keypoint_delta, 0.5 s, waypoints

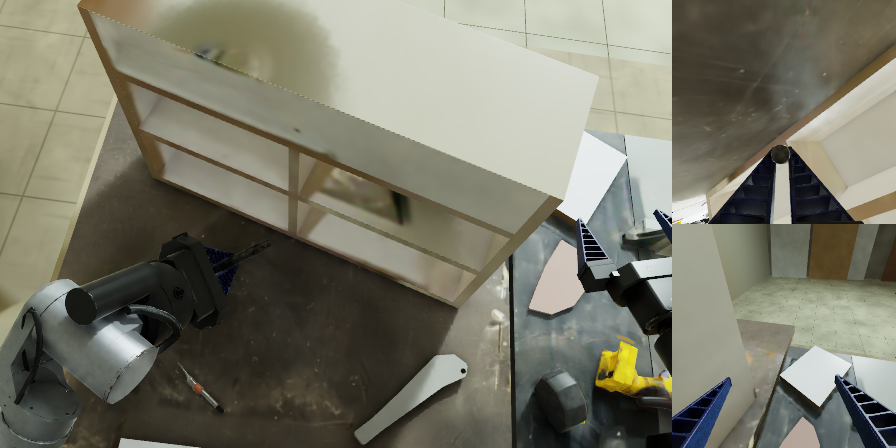R 403 612 298, -15 25 96, 99 0 15, 103. L -92 770 287, 34 76 56, -43 -40 81, 14. Camera 829, 7 91 42, 100 -8 0

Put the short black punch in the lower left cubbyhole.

L473511533500515480502491511
